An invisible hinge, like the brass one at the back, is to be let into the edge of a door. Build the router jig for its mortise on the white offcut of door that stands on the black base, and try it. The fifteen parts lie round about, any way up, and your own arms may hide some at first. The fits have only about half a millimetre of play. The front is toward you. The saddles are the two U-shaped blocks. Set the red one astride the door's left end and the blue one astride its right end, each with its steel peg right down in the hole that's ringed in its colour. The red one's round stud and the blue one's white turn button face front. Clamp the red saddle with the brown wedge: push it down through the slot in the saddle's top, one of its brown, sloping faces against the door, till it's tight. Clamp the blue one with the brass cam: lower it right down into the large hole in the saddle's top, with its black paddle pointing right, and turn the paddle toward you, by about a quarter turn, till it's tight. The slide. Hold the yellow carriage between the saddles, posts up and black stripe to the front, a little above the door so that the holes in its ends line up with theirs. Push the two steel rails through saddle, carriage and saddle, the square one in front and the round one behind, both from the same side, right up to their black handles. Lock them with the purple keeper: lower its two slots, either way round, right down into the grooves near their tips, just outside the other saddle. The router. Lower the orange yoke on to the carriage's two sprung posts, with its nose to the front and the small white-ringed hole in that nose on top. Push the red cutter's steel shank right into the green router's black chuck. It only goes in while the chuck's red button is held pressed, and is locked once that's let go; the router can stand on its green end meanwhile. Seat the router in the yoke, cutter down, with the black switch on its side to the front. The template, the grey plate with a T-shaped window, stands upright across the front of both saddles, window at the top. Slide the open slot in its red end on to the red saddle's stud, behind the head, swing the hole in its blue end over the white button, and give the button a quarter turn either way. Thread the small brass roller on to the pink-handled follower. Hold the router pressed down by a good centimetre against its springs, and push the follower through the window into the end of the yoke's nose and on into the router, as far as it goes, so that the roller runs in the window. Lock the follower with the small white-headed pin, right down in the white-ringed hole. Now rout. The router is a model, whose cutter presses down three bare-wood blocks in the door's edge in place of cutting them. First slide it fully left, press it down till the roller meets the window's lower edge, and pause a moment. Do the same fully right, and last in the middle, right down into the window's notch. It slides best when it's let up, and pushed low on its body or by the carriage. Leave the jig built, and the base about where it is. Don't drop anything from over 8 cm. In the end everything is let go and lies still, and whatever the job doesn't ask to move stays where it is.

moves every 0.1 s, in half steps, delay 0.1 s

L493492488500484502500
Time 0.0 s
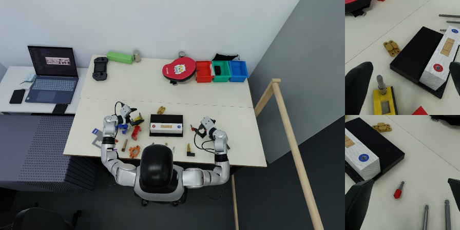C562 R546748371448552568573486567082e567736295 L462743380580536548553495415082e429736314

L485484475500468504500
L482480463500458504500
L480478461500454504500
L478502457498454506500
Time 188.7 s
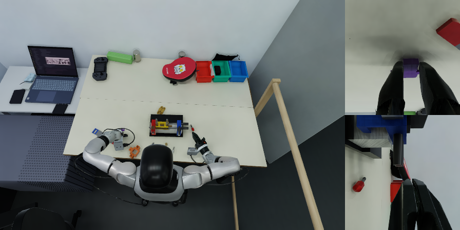C562 R536755359453505588499400505001e573713301 L428780364494591541401499486015e419708313

L500500500500500500486
L500500500500500500486
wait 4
R488480503490500504540 L500482502500496498490
R478460505478500511540 L498464504500492494490
R466438508469500519540 L504458506495482486490
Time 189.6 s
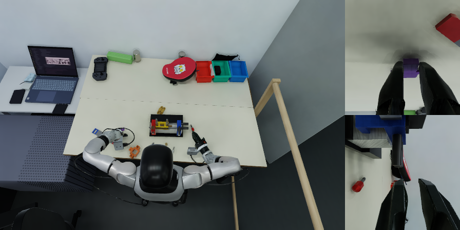C562 R536754359453506588498400506016e574713301 L428779364493591542401499486015e419708312

R460432508465498524540 L512462509493472478490
R464450504473498519535 L512476507493476480490
R462450504471498521518 L516474509493474478490
R462442508465498522505 L523468511493472474490
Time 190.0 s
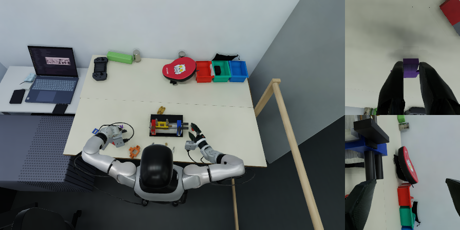C562 R531743362452518586509403525079e574702297 L428773365496592538404507472015e419705312

R470448507473500517500 L523472511495476478490
R464454506471498521500 L528472509493476476490
R462452508465498522500 L536466510489472474490
R460444512461500526500 L547458514487466469490
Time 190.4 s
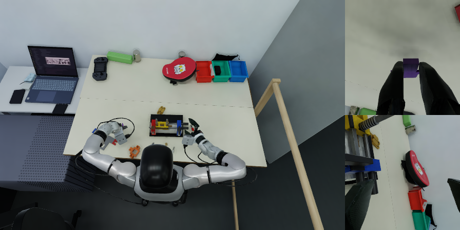C562 R526734363450528582518411541081e574697294 L432768366501594533411516457015e419704313

R458452512457500526500 L551456514486466467490
R458470512457502526500 L555456512484466465490
R459476514457502526500 L557456513484466465490
R463492516457502526500 L561456513482468465490
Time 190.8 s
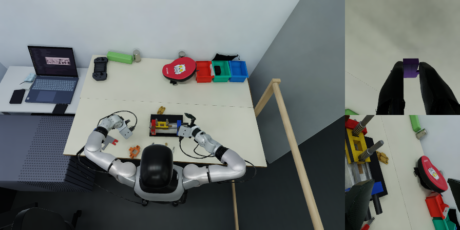C562 R519727365445539573530427561081e573695296 L440762368511596525425525439015e421704316

R467500517459502524500 L563456511482468465490
R465512518459502524500 L565456511482470463490
R465518518461504524500 L564456509480470463490
R463528520461504526500 L564458509480472461490
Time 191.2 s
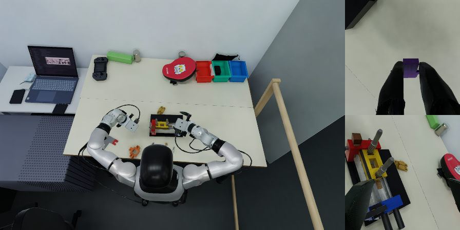C562 R512729367439549562539450578081e571696304 L450756369525595517443529423015e424703320

R465532520461502526500 L564458509480474461490
R465540522461502526500 L562460507480476461490
R465544522461504524500e478542547 L562460507478476461490
R461544522463502526500e476548545 L560460507478478459490
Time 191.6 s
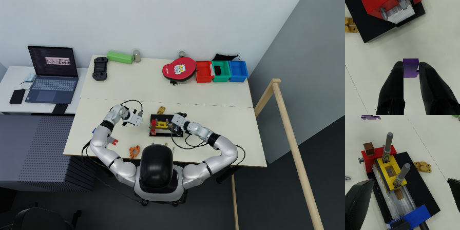C562 R505739369432555549544478587081e568700313 L460751370542590510461527412015e426704323

R463536522465502524500 L558462505478478461490
R477510521481502517500 L540470504487486471490
R491496514492504510500 L538476502485486471490
R496488510500502506500 L540476502483486467490
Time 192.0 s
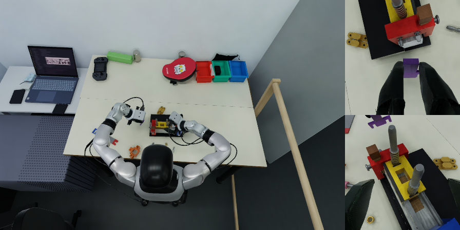C562 R500747371427556539546499589081e564707319 L467747371555583505475522406015e428705325

R492486506 L534478502487490473490
R492484506 L530478503487490471490
R490482504 L530478503487490469490
R492486504 L528480503489490470490
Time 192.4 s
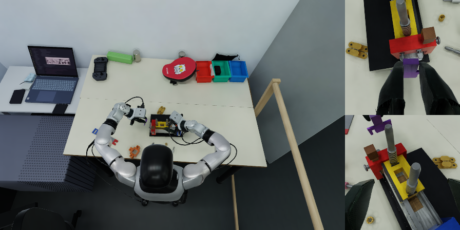C562 R500747372426555539547501588081e564708319 L472745371568574501486515402015e430707326

R496490504 L526480501487492469490
R498492502 L526482499485492467490
R498496502 L522482501487492471490
L516486501491494474490
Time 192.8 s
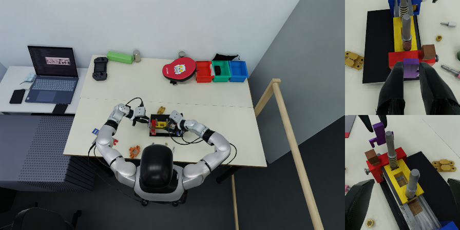C562 R500746372426554539547500588081e564707320 L476745371578562499494507400015e430711326

L512494501493494476490
L512498501493496474490
L510490504497498482490
L508484504501500488490
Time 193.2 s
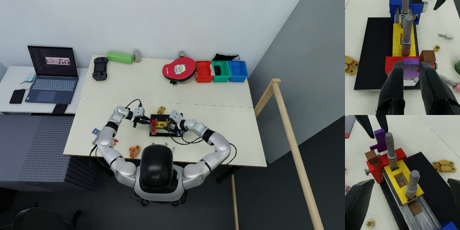C562 R500745372426554539547500588081e564707320 L477746370585553498498500400015e430714326

L504484504504500494490
L506484502504500494490
L504486502502500494490
L504486502
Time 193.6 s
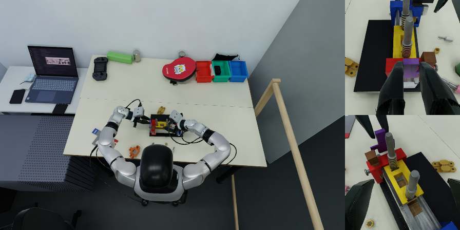C562 R500745372426554539547500588081e564707320 L477746370586551498498500400015e431714327

L504490502
L504494502
L502496502
hold
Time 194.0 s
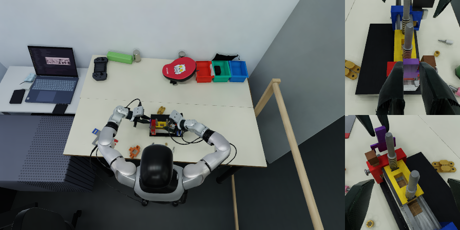C562 R500745372426554539547500588081e564707320 L478745371587549499498501400015e431714326

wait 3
L502500500
L500504500502498498490
L500510500
L500516500
L500516500
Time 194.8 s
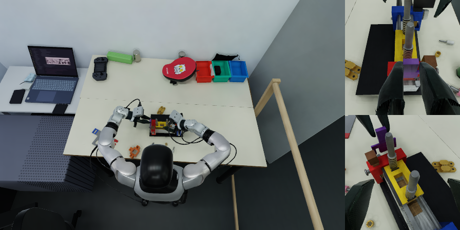C562 R500745372426554539547500588081e564707320 L478745371587549499498502400015e431715326

L500514500
L496512500
L496510498
L498510498
